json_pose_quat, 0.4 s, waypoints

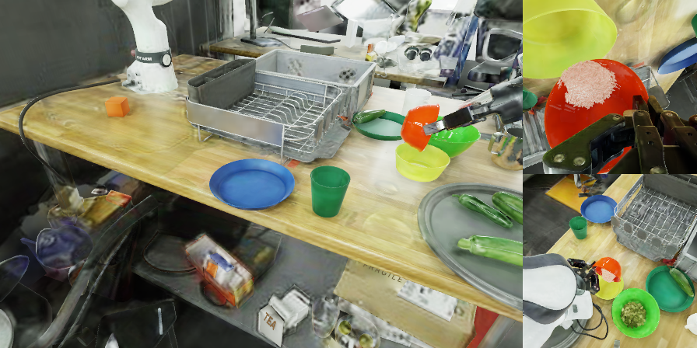R 588 -82 139, 62 55 -56, -41 84 37, 7. Camera 190 516 440, 74 -38 -55, -45 -89 1
{"arm": {"position": [0.588, -0.082, 0.139], "rotation": [0.387, -0.116, 0.877, 0.261], "gripper": 0.007}}

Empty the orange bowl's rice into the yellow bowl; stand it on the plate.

{"arm": {"position": [0.592, -0.088, 0.139], "rotation": [0.468, -0.111, 0.821, 0.309], "gripper": 0.000}}
